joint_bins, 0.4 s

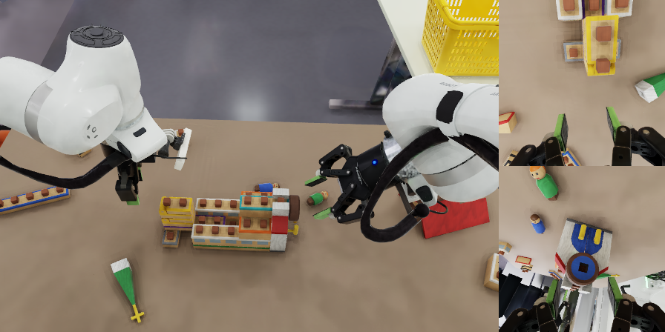R joints -1 -6 17 -139 62 129 45, 453 -138 131, 0 69 -72, -94 -24 -23, 63. L joints -16 -1 -8 -127 3 124 60, 476 216 113, -2 6 -100, -99 -11 1, 52. Camera 12 -32 778, 62 3 -78, 4 -100 0

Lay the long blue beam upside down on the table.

131 121 137 134 81 137 136 183 136 132 136 129 137 126 126 151
